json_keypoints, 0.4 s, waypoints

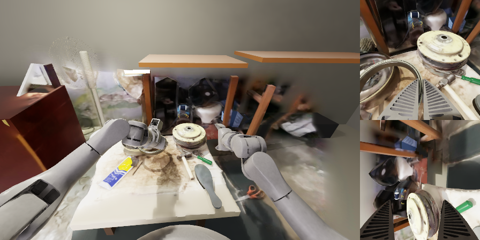R 692 -190 186, 86 5 -51, -50 -4 -86, 119. L 686 102 131, 68 -23 -70, -30 -95 2, 7. Base. Camera 37 26 665, 87 -1 -50, 0 -100 1
{"right": {"points": [588.6, -196.4, 247.1, 726.8, -187.2, 246.3, 657.0, -192.5, 126.7]}, "left": {"points": [605.1, 129.2, 215.5, 682.1, 88.6, 131.8, 690.2, 114.7, 131.2]}, "base": [0.0, 0.0, 0.000]}

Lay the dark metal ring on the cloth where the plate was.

{"right": {"points": [588.4, -195.5, 247.3, 727.1, -187.6, 247.1, 656.6, -192.3, 126.3]}, "left": {"points": [572.4, 105.8, 188.7, 650.5, 68.7, 104.9, 656.5, 87.8, 104.4]}, "base": [-0.1, 0.0, 0.000]}
